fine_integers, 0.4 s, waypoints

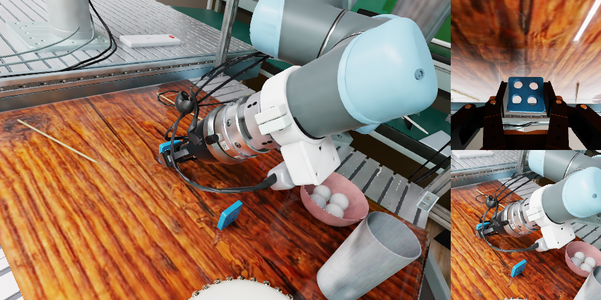R 505 -38 47, -1 -68 -73, 100 0 -1, 45. Camera 753 242 364, -66 -45 -60, -67 71 21
50528,-3846,4688,17784,17949,-7114,4490

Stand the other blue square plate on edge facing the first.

50162,-3998,3359,17610,17565,-7322,3375
